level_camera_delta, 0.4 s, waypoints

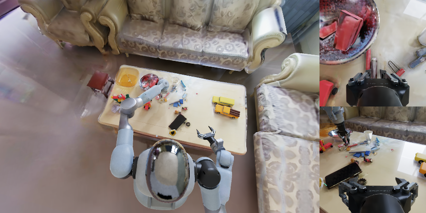R 349 1041 242, -21 56 80, 97 1 25, 103. L 13 1169 628, -3 97 25, 99 0 14, 26. Camera 1186, 0 92 38, 100 0 0

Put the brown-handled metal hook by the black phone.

L500500500500500500474
